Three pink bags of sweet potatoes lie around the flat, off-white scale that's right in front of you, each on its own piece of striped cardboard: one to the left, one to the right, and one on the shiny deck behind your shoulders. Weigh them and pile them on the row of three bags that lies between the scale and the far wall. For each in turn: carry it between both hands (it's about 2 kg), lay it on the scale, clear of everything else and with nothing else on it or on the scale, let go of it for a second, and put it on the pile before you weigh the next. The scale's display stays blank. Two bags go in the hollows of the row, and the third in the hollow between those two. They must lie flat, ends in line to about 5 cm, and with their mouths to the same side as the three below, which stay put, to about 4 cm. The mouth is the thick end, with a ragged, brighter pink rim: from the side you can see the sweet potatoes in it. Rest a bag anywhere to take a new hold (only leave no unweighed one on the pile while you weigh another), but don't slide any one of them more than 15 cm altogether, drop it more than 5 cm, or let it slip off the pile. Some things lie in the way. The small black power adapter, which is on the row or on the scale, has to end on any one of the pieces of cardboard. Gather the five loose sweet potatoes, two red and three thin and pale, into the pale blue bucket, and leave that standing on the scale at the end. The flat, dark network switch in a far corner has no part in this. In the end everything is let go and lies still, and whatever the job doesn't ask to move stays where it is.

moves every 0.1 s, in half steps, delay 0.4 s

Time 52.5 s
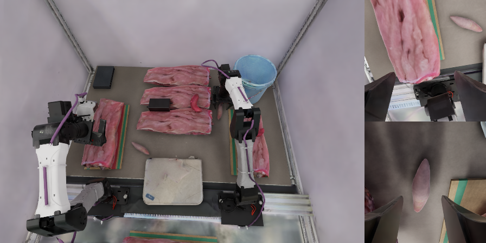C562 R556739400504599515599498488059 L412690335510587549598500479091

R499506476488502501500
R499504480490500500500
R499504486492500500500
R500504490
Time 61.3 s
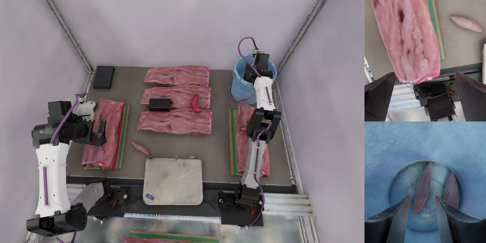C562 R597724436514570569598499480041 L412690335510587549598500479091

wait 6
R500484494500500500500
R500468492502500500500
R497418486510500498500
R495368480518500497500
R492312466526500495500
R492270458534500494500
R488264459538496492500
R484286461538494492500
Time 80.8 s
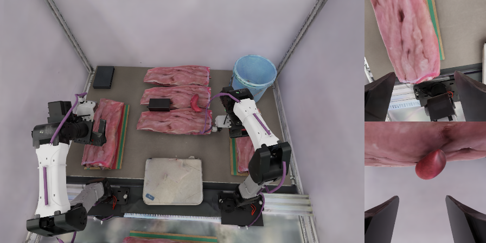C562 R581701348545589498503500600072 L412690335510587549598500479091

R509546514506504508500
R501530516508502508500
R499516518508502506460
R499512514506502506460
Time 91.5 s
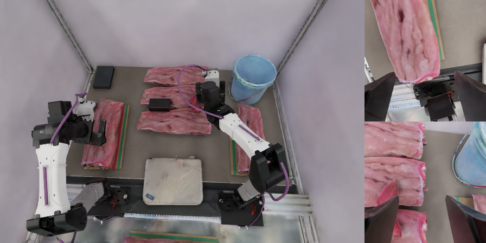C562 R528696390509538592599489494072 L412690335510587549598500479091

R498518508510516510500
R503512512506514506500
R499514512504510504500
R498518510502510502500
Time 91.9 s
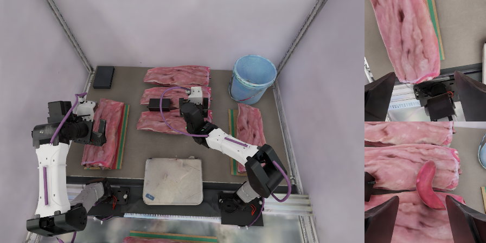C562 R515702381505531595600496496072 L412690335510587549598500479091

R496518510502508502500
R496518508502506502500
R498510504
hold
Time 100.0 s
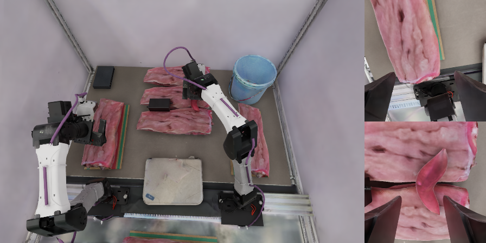C562 R516706401499583555599507492064 L412690335510587549598500479091

R497554472480500497500
R495544476484500499460
R495538480486500499460
R495538480486500499460
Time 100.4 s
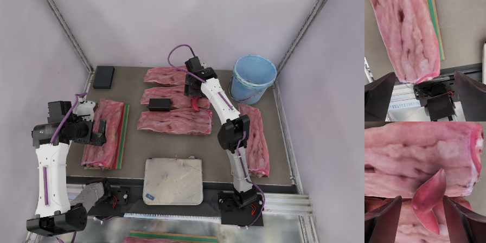C562 R518713401499588547599506491063 L412690335510587549598500479091

R497536482488500499460
R497536482488502499460
R497534482488500499460
R497534482488500499490
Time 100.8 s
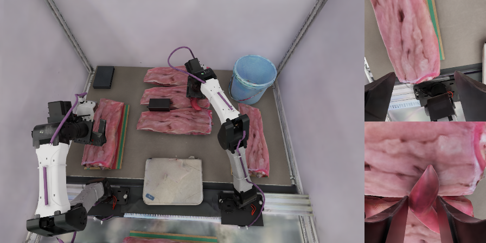C562 R518715400499589545599506491042 L412690335510587549598500479091

R497532482488500497490
R499532482488502497490
R499532482488502497490
R499532482488500497490
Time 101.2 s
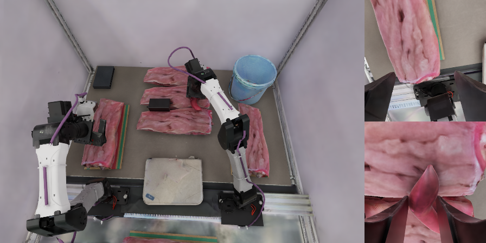C562 R518715400499589546599506491042 L412690335510587549598500479091

R499530482488500497490
R499530482488500497490
R499530482488500497490
R499530482488500497490
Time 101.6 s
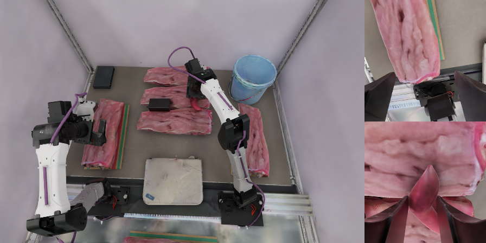C562 R518715400499589546599506490042 L412690335510587549598500479091

R499530482488500497490
R499530482488500497490
R499530482488500497490
R499530482488500497490
R505514476486500493490
R509498470482498491490
R515468483492496490490
R518440499504494494490
R557406517520496493490
R596374539534496494490
R633356556542500494490
R665332566552504496490
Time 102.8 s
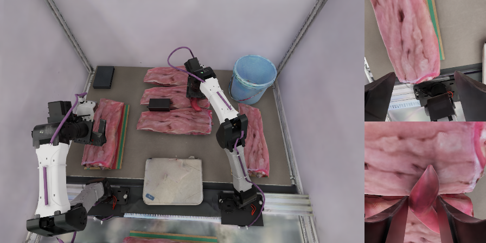C562 R518715398501591541599503490042 L412690335510587549598500479091

R672318570560504495490
R659318566562500495490
R649324565564498493490
R645332567564496491490
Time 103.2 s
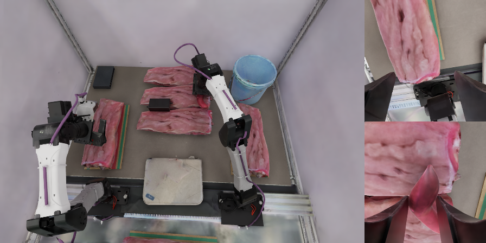C562 R533708403504589546599501490042 L412690335510587549598500479091

R649336567566498489490
R655330567570500489490
R653334565569502487490
R643338561569502485490
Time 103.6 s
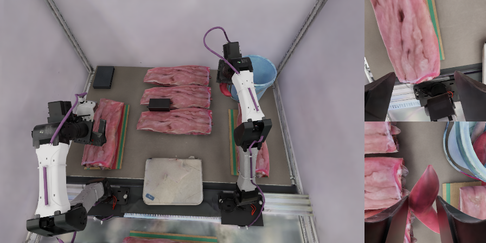C562 R556695410508580560599501485042 L412690335510587549598500479091

R611364551559502485490
R604394549551504482490
R570430539537502486490
R536458534525498489490
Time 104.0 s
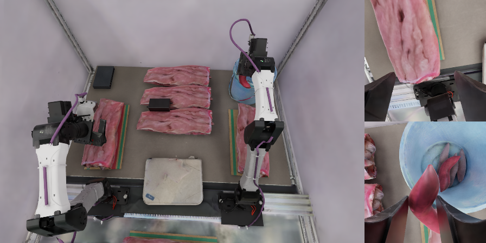C562 R580687419510569572598504483042 L412690335510587549598500479091

R512470535522496491490
R504478542520494493490
R506512550512496493490
R509540554508496496490
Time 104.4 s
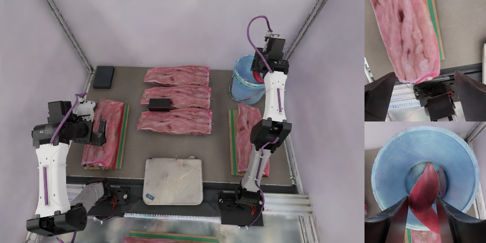C562 R594686423517561577598501478042 L412690335510587549598500479091

R511560556504496496490
R508574552500498498490
R510580546498498498490
R510572546500498498490
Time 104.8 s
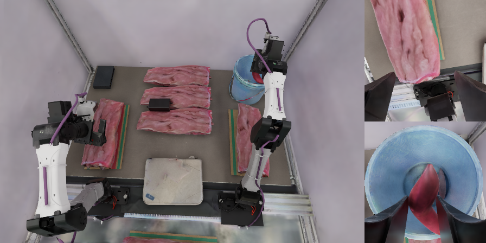C562 R595690426516561577598501479042 L412690335510587549598500479091

R508560536500498498490
R508554532500498498490
R507528526502498498490
R505514516502498498490
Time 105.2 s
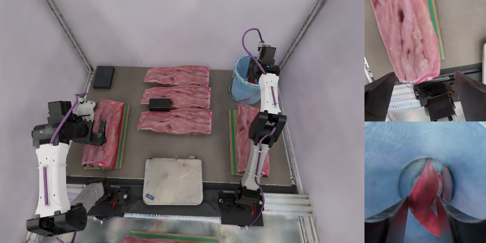C562 R596712430515571569598500479042 L412690335510587549598500479091

R505508512502498498514
R504504508502498498513
R504504508502498498513
R504500506
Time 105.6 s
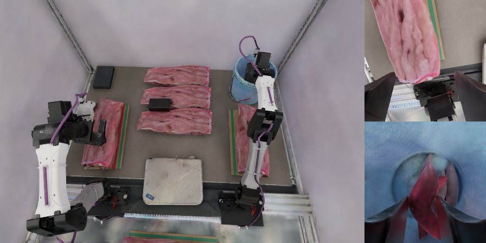C562 R596721432514573567598500479042 L412690335510587549598500479091

R504492508
R504486508
R504482510506498498500
R504482510506498498500
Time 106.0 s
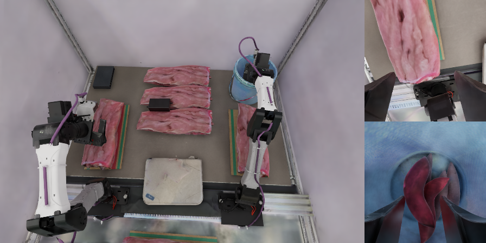C562 R596724432514574566598500479054 L412690335510587549598500479091

R504482510506498498500
R502482510506500498500
R502484510
R502490506
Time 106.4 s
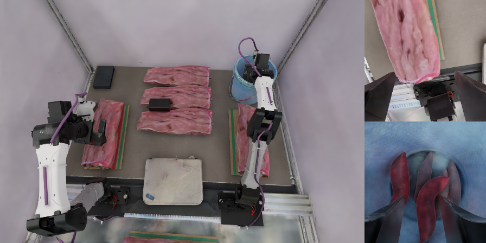C562 R596724431514574565598500480054 L412690335510587549598500479091

R502496504
hold
hold
hold
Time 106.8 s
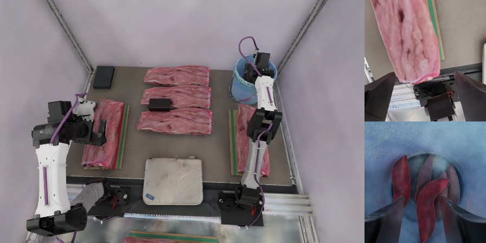C562 R596722433514573567598500480054 L412690335510587549598500479091

hold
R500504500
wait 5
R502484504504500500500
R502466510510500498500
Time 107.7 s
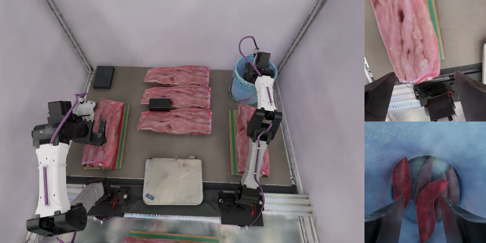C562 R596722433514572568598500480054 L412690335510587549598500479091

R500416502518500497500
R498366496526500495500
R497314478532500494500
R494264462538500492500
R494252452539496488500
R494272448535492482500
R483334431519482473500
R472390419502474464500
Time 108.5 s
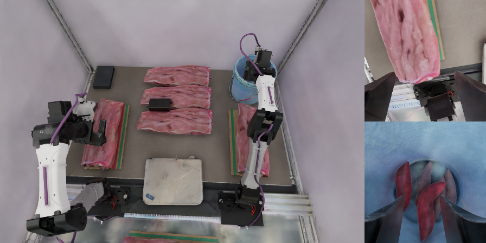C562 R596709433515566574598500480054 L412690335510587549598500479091

R438426387488468459500
R407434364484464455500
R380442346482462457500
R374442336484462459500
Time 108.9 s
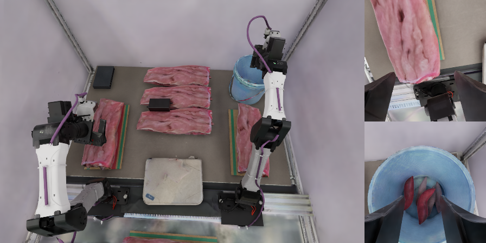C562 R596681427517552584599493485054 L412690335510587549598500479091

R382456335486466463500
R392480335482470465500
R398502337480472467494
R400514337480472467494
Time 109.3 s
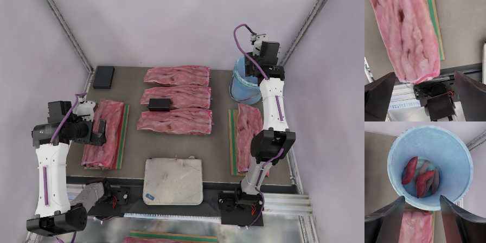C562 R580675408511556582596474505054 L412690335510587549598500479091

R402520337480470469490
R406518336485470471494
R412516336489470471491
R418520336491468470495
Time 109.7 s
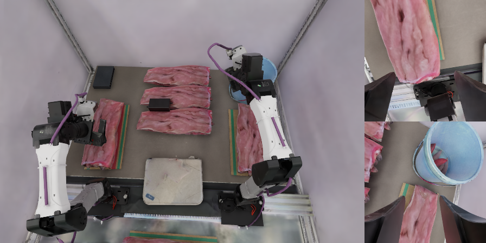C562 R560671386504560580589461524049 L412690335510587549598500479091

R424524335493466472492
R432526337495468474495
R438528339497466476491 L496502496498496500500
R442528339499464478494 L494502492496490500500
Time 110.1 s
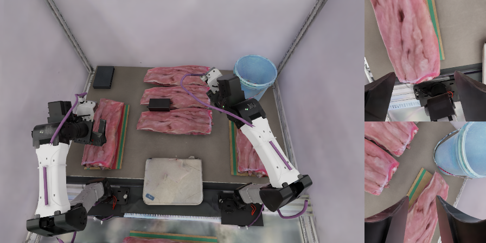C562 R543672366495562578578453542040 L412690335510587549598500479091

R446530340503460478490 L507508476488480499500
R450530342505460480494 L518516461482470499500
R456534344509458480490 L557528433474470495500
R461536348511460479494 L592538411468474494500
